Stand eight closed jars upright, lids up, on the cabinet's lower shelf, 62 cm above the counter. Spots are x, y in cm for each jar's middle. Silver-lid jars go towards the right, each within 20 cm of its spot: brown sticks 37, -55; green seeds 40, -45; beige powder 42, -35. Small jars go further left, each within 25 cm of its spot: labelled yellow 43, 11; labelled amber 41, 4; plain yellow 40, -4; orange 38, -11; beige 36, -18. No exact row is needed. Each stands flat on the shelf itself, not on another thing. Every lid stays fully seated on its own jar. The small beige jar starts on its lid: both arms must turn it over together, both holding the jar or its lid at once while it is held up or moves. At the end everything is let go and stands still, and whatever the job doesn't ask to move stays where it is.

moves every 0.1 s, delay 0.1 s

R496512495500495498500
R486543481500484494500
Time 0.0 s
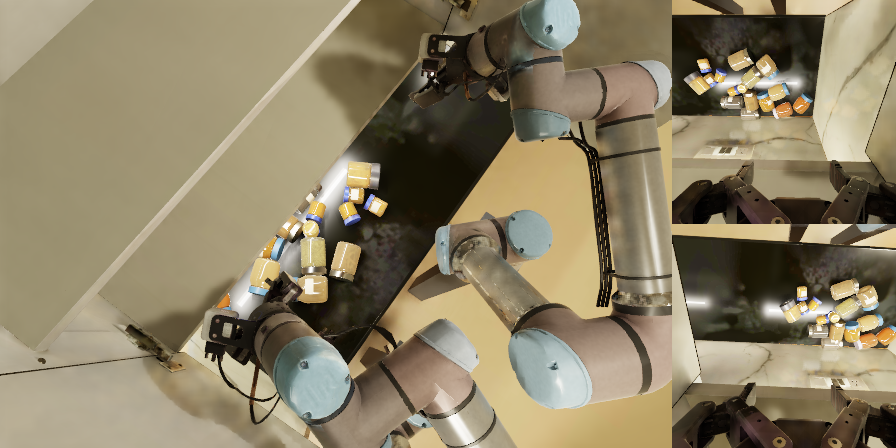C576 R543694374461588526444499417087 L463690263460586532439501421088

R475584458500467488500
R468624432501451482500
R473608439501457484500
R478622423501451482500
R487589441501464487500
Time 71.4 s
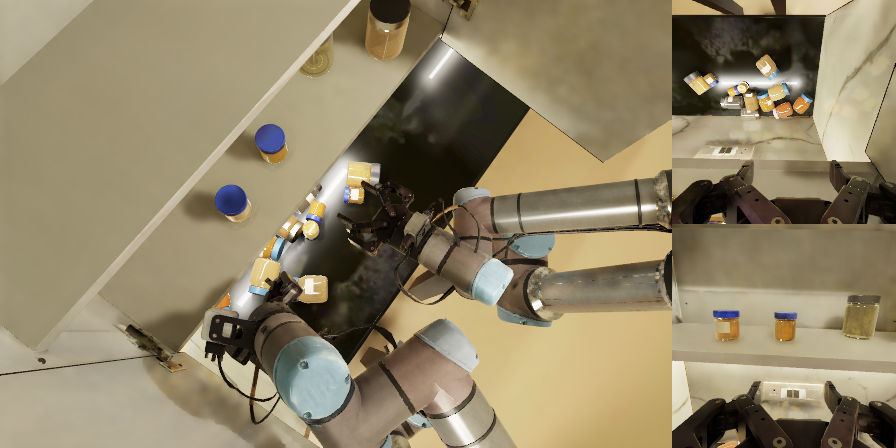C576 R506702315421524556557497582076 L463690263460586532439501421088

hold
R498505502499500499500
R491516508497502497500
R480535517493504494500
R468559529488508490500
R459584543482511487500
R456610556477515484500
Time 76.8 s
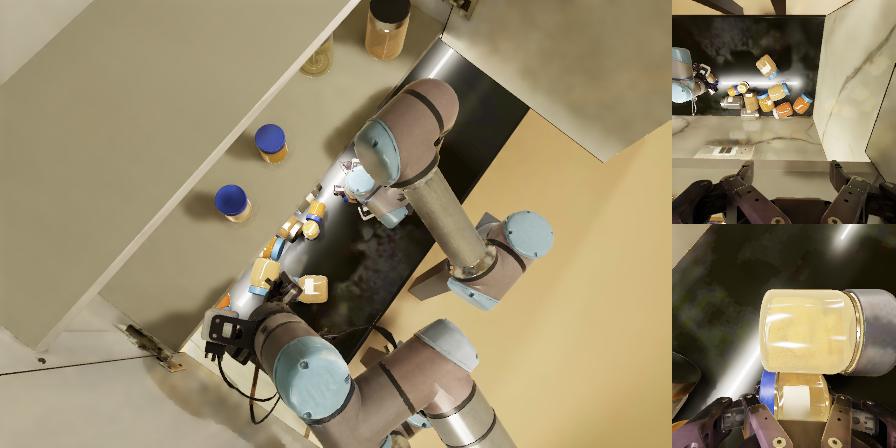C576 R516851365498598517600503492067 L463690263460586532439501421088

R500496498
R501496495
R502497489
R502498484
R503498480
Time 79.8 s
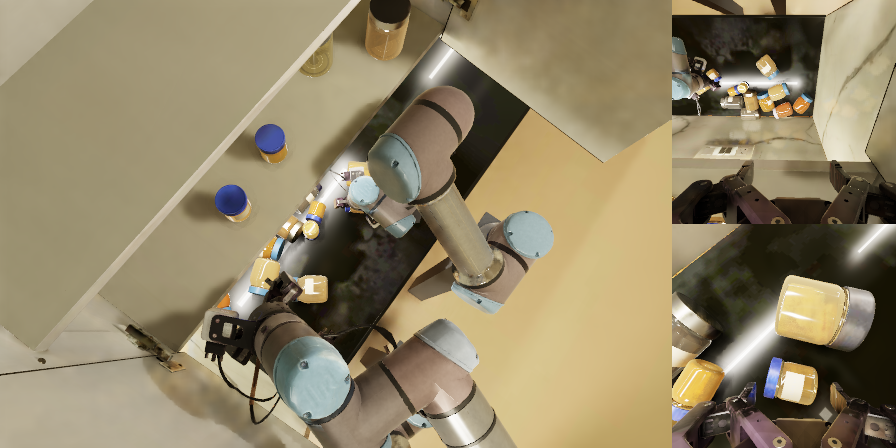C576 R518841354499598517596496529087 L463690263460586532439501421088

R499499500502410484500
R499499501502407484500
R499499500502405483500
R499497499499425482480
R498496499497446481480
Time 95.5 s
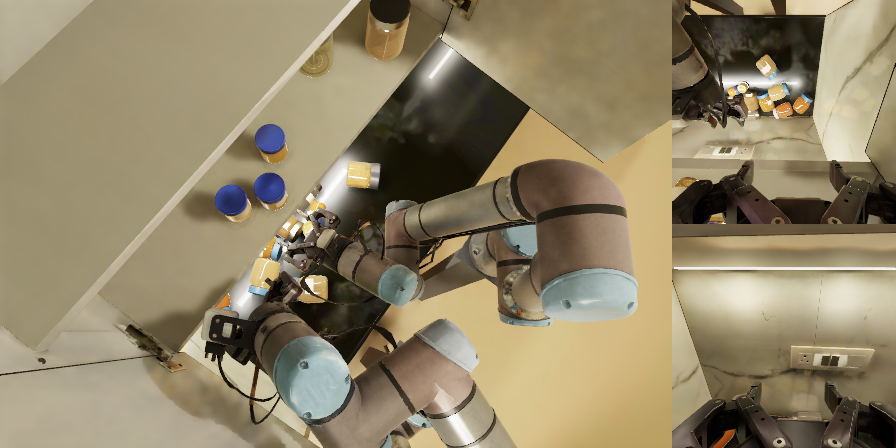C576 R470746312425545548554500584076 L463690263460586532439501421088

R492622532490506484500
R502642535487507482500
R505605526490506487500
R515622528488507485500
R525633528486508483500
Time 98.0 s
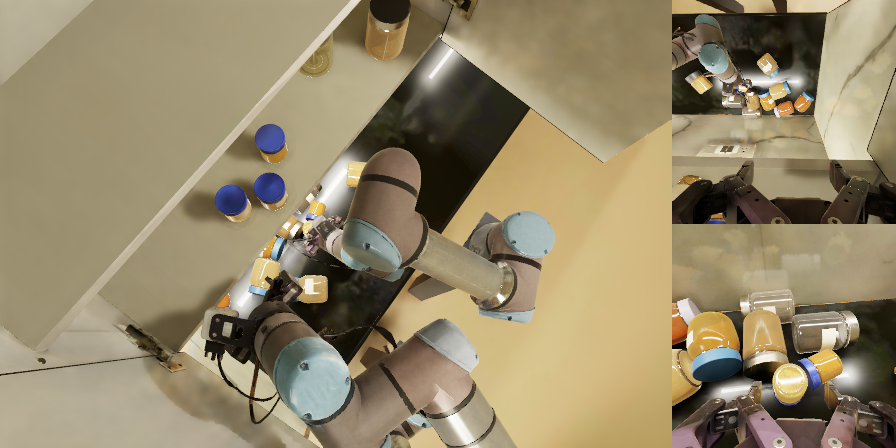C576 R483833330460582541572500570076 L463689264460585535438503422088

R493513504500511500500 L501489520510507505500
R494512505500507500500 L502488520511508505500
R495512505500504500500 L502487521511508505500
R496510505 L502487519511508505500
R496510505 L502486518511508506500
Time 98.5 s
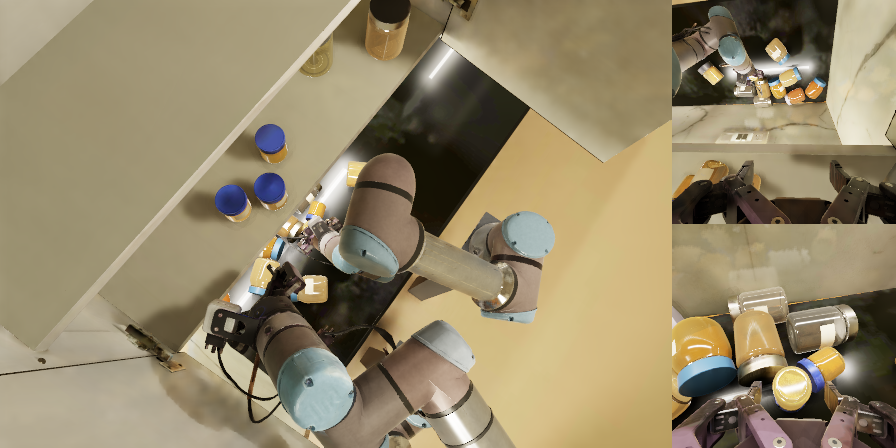C576 R481838331464582544577500564076 L464685271459577548431508428088

R496510505 L503485518511508506500
R496510505 L504484518511508507500
R496509505 L504485516510508506500
R497508504 L504484515510508507500
R497507504 L505483515510508507500
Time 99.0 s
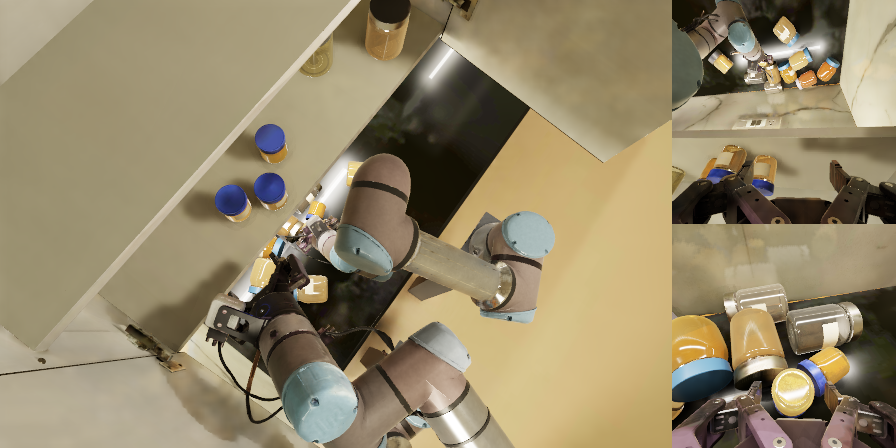C576 R479840333464582544577500563076 L464681276459570558425511434088

R497507504 L506481515511508508500
R498506503 L505483513510508507500
R499504502 L506482512510508508500
L507481511510508508500
R500500500 L508480511510508509500
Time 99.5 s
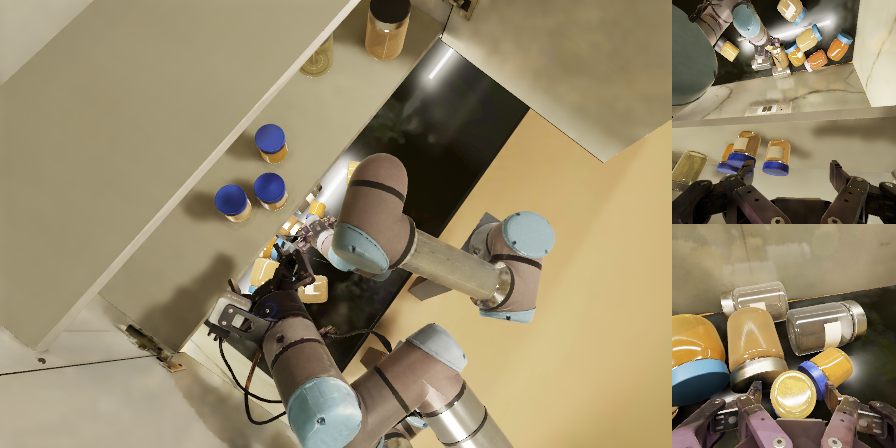C576 R479842334464582544577500563076 L466676280459560569419511442088

L508482510509508508500
R501499499500500500460 L509481509509508509500
R501498499500500500460 L509481508509508509500
R501498499500500500460 L510480508510508510500
R501498499 L510482507509507509500
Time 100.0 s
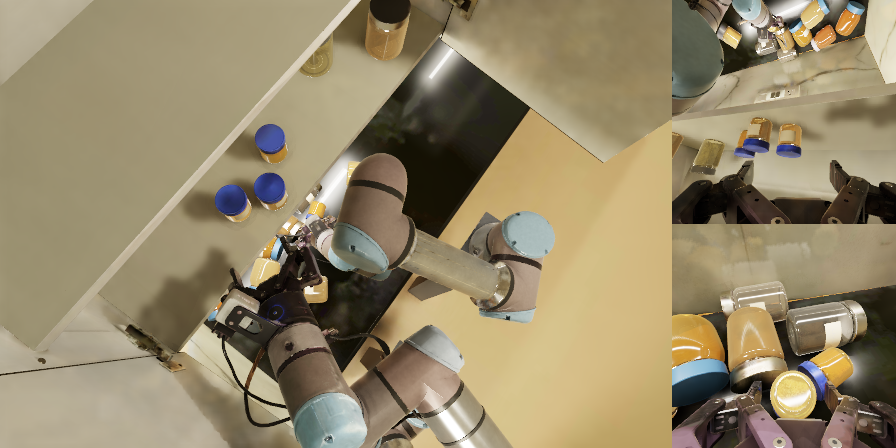C576 R479842334464582544577500563068 L468670283460549577414509450088

R501497499500500500460 L511481506509507510500
R500497499500500500460 L512481505509508510500
R500497499500500500460 L513480504509508511500
R500498499500500500460 L512481503509508510500
R500498499500500500460 L513481502509507511500
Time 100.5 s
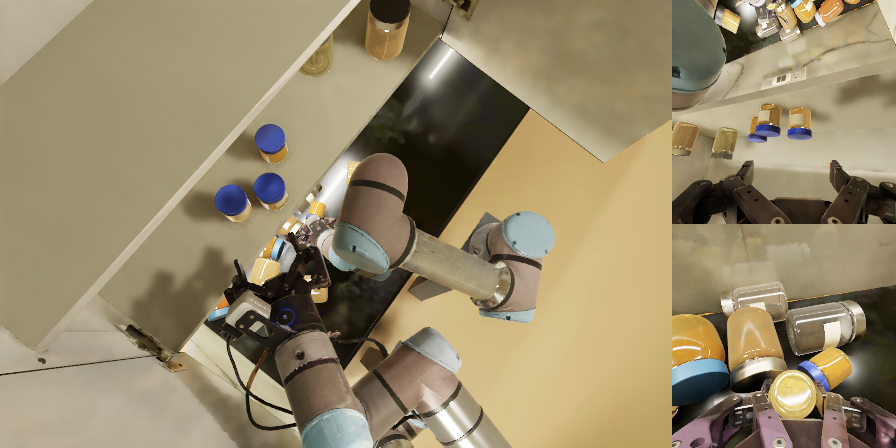C576 R479841334464582544577500563052 L472664285462536585409504458088

R500498499 L514481501509507511500
R501498499 L515481501509507512500
R501498499 L515482500508507511500
R501498499 L516482499508507512500
R500498499 L517482498508507512500
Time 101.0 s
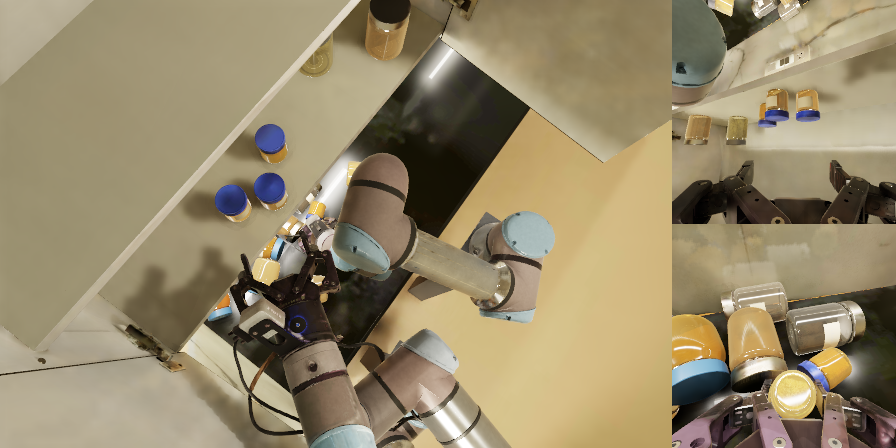C576 R479841334464582544577500563052 L476658285465525590407497464088

R500498499 L517482497508507512500
L518482497508507512500
R502494497 L518483496508507512500
R504490495 L519484495508506513500
R505486494 L519484495508506513500
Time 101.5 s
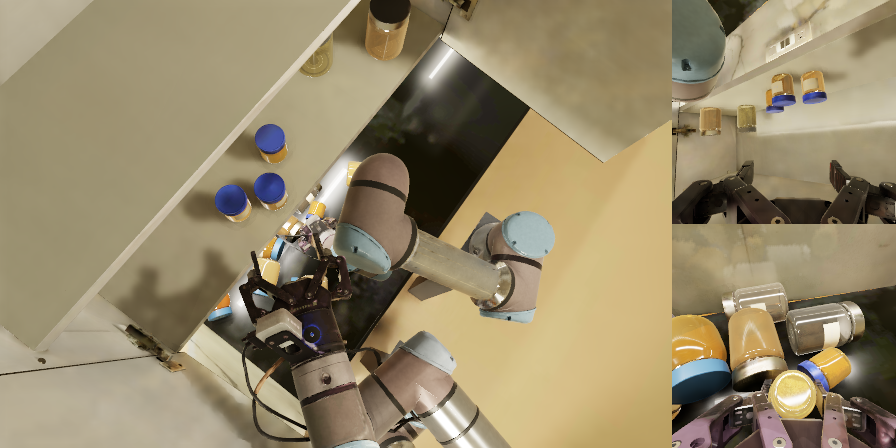C576 R479840333464582544577500563052 L481653284469513594405488470088

R506483493 L520485494508506513500
R505486494 L516488495506505510500
R504488495 L513491496505504508500
R503491496 L511493496504503507500
R503492497 L509494497503502506500
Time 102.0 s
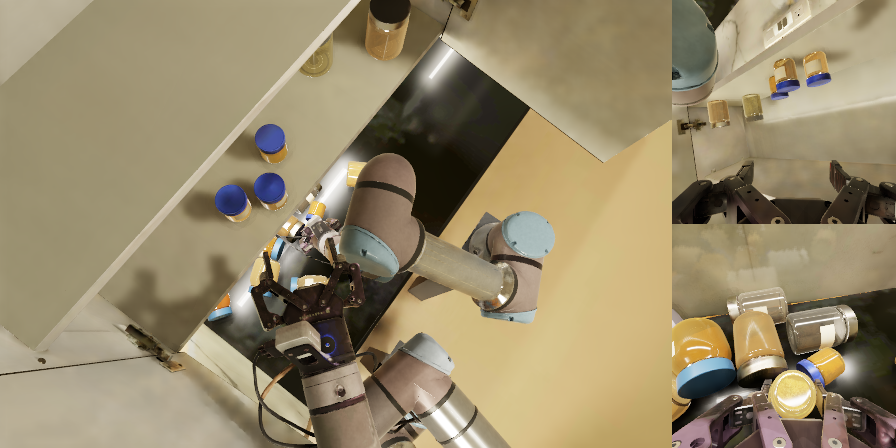C576 R481836331464582544577500563052 L486649283473504596406479474088

R502493497 L509495497503502505500
R502494497 L508496497503502505500
R502494497 L507496497502502504500
R502495498 L507497497502502504500
R502495498 L506497497502501503500
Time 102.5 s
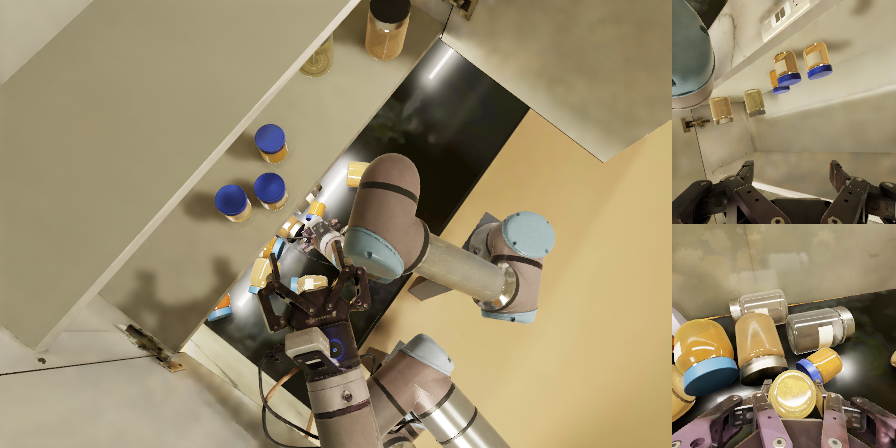C576 R482834330464582544577500563052 L488648282475500597406475475088

R501496499 L505497498502501503500
R501496499 L505498498502501503500
R501497499 L504498499501501503500
R501497499 L504498499501501503500
R501497499 L504498499
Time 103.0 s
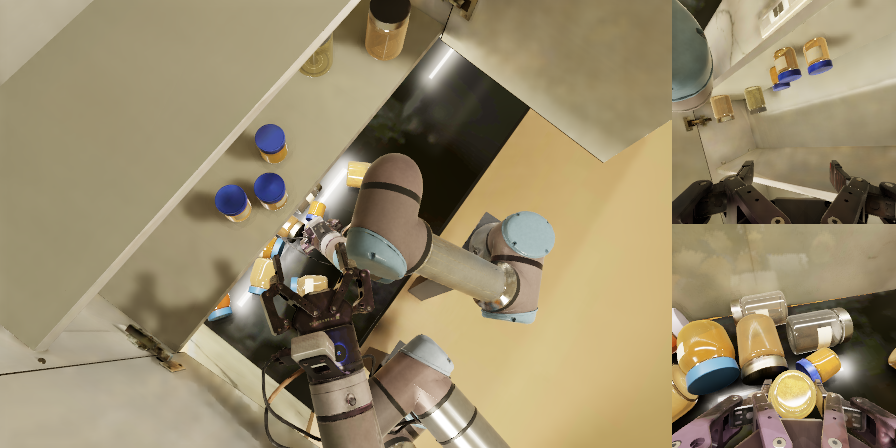C576 R482833330464582544577500563052 L490647281476497597407473476088

R501497498 L504498498501501502500
R501497498 L504498498
R501497498 L504498498501501502500
R501497499 L504498498501501502500
R501497499 L504498498501501503500
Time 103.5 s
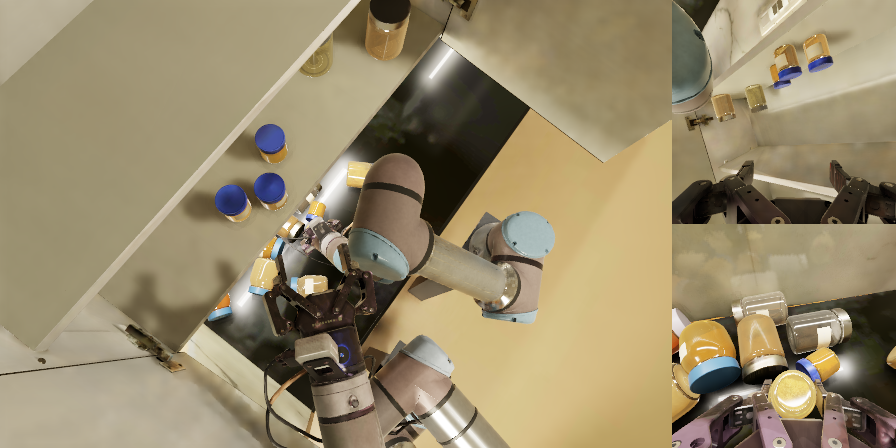C576 R482832329464582544577500563052 L491646281477496597407471477088

R501497499 L504498498502501503500
R501498499 L503499499
L502499499
hold
hold
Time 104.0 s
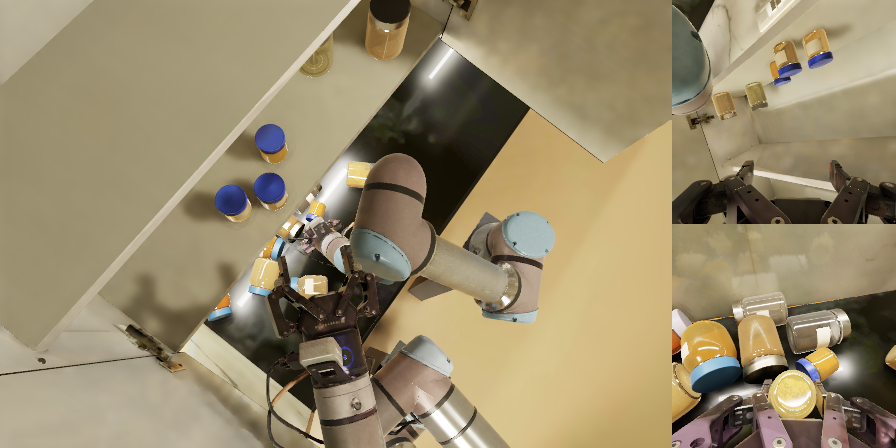C576 R483831329464582544577500563052 L492646281478494597408470477088

hold
hold
R498497500
R494489497498499501490
R487477493496498501490
R480462487493497502490
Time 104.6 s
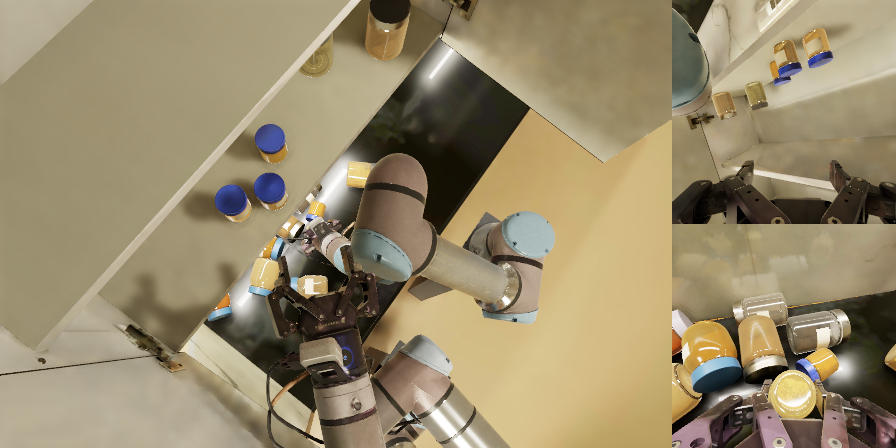C576 R482830329464582544577501564052 L492646281478494597408469477088

R474445481490495502490
R472429475488494502490
R473413468486492503490
R478399462484491503490
R487389455482490504490
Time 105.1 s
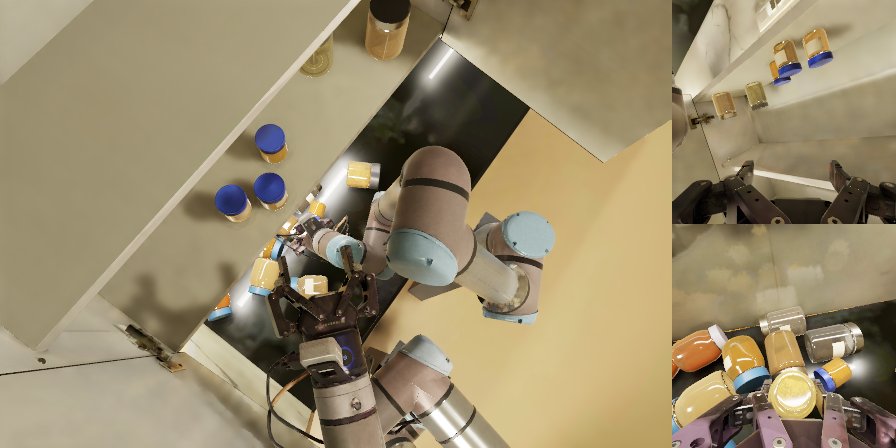C576 R474810322459586532573510567052 L492646281478494597408469477088

R498381449481490504490
R503407459485492503490
R512405455485492503490
R522405452485492503490
R532400447483491503490
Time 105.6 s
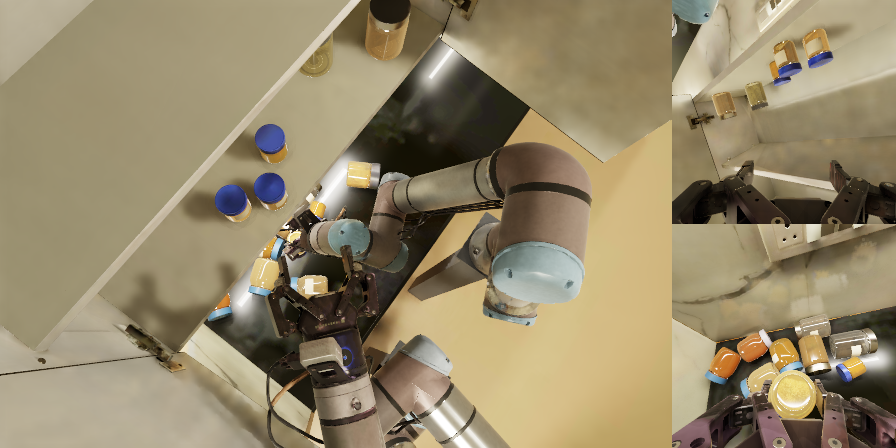C576 R474776307454588511565525571052 L492646281478494597408469477088

R541398442483491504490
R548403442483491504490
R550413444484492503490
R549426450486493503490
R543442458489494502490
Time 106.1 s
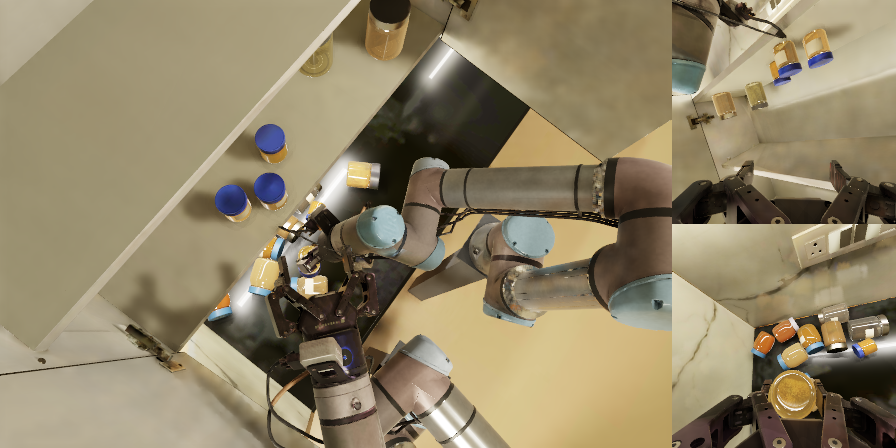C576 R486750292451587494559538571052 L492646281478494597408469477088

R533458469492496502490
R522474480495497501490
R513485489497498501490
R507493494
R503497497
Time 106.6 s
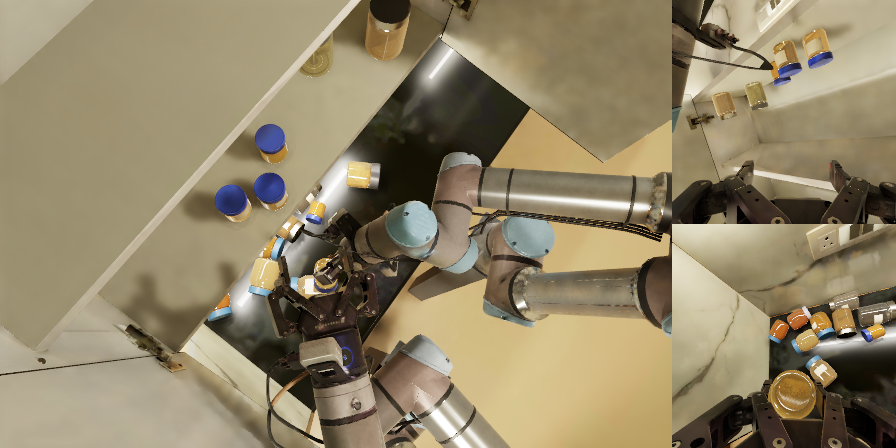C576 R494740284450585486556544571052 L492646281478494597408469477088

hold
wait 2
R497494501
R489477504499498502490
R479450509499496504490
R469416514499493507490
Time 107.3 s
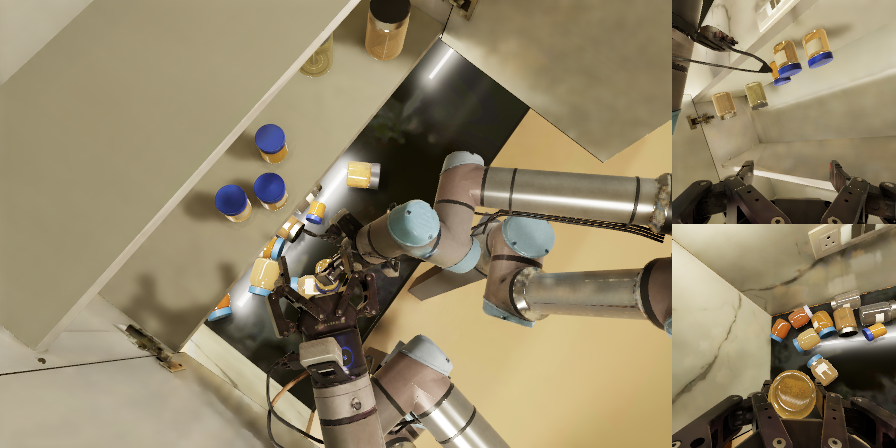C576 R493737284450585485554545571052 L492646281478494597408469477088

R464384519500491510490
R471400516500492508490
R474380517501491510490
R481363517501489512490
R487387513501491510490
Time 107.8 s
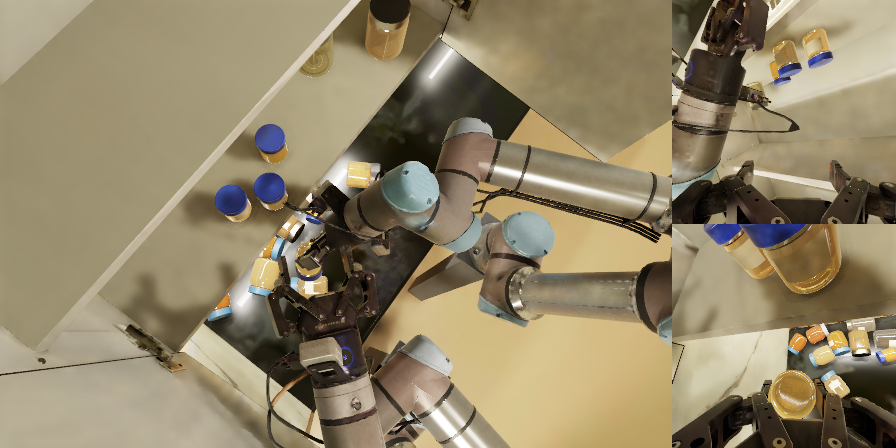C576 R484706289444580480544549575052 L492646281478494597408469477088

R495370512502490512490
R504362508503490513490
R506389506502492511490
R513384502503492512490
R519389499503492511490
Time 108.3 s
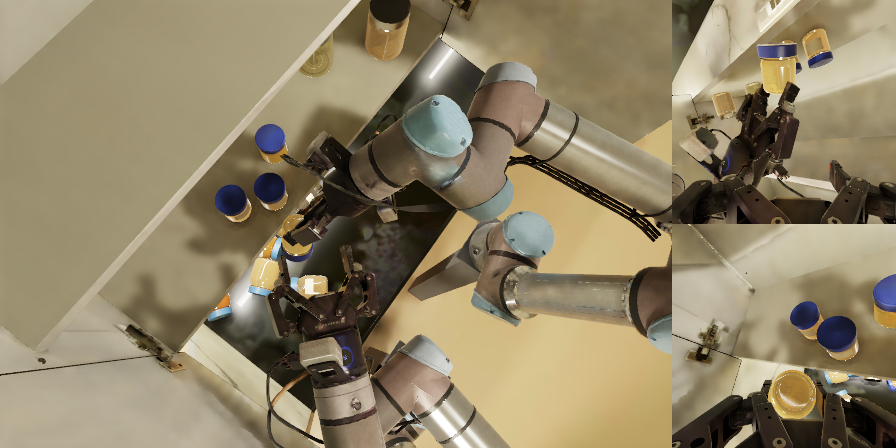C576 R484666292436573475529553580052 L492646281478494597408469477088

R521397497503493511490
R520416496503494509490
R515442496502496506490
R509465497502497504490
R505481498
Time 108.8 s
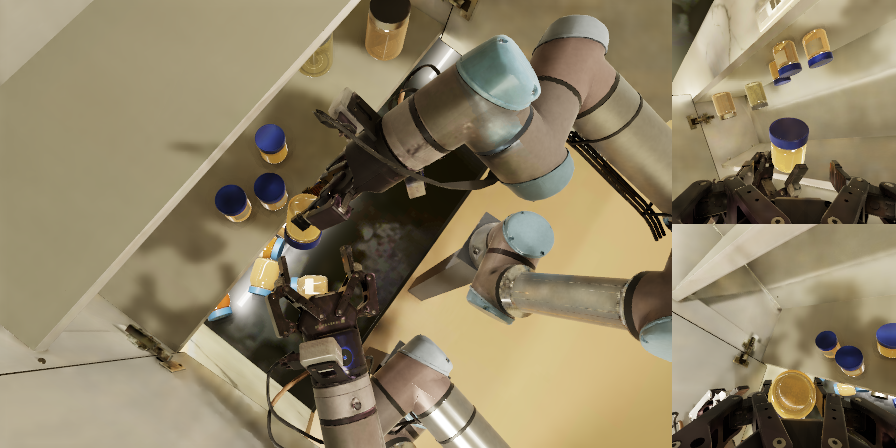C576 R489644292432568473520553583052 L492646281478494597408469477088

R502490499
R501495500
R500497500
hold
hold
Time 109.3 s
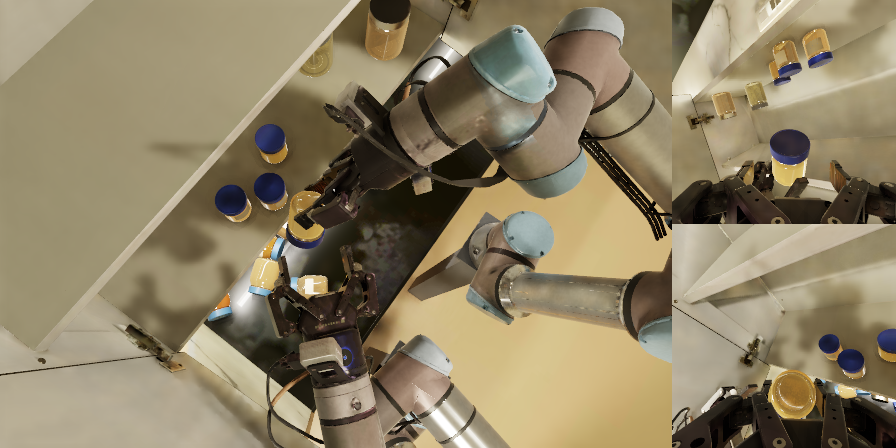C576 R489642291431568473519552583052 L492646281478494597408469477088

hold
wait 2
L499500506500500500489
R500501500 L497500512500500500489
L496499518500500500489
R500501499 L495499521
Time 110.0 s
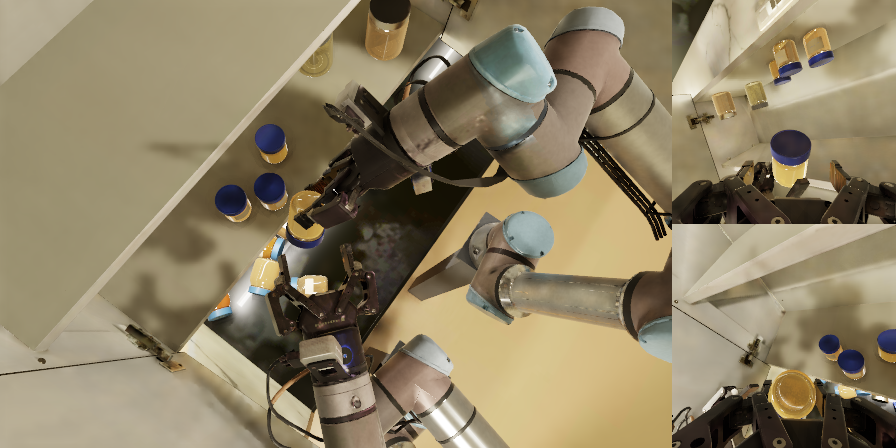C576 R489641291431568473519552583052 L491646283478494597408470477080

R500502499 L495499523499500500493
R500502499 L494499524
R500503499 L494499524
R500502499 L495500521
R500502499 L496500517
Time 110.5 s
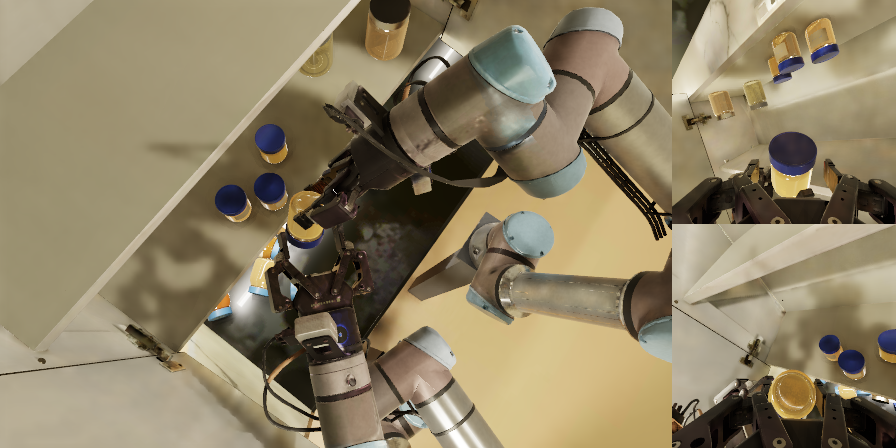C576 R489642291431568473519552583052 L490645289478494597408470477077

L497500514
L498500510500500500460
L498500506500500500460
L499500504500500500460
L499500502
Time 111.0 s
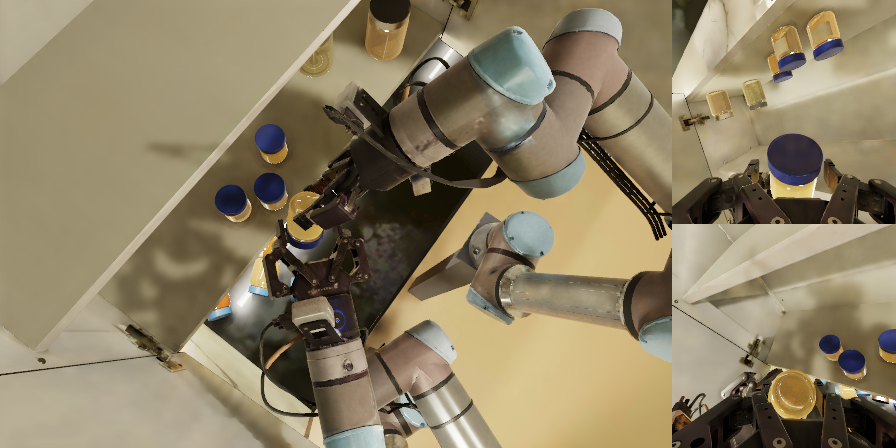C576 R489642291431568473519552583052 L489645292478494597408470477070

L499500501500500500460
L500500501500500500460
L500500501500500500460
L500500501500500500460
L500501501500500500460
